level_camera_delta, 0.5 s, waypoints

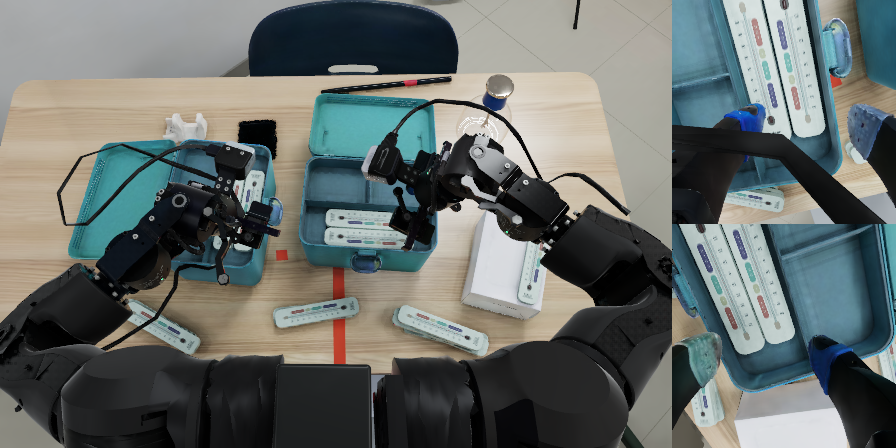R 96 708 309, -28 95 16, 39 -4 92, 54. L -151 719 303, 10 92 37, 94 3 -33, 54. Camera 888, -1 93 37, 100 1 0

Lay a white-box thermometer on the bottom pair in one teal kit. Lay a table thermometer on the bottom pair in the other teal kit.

R594489475500569502501 L554512442500552498501
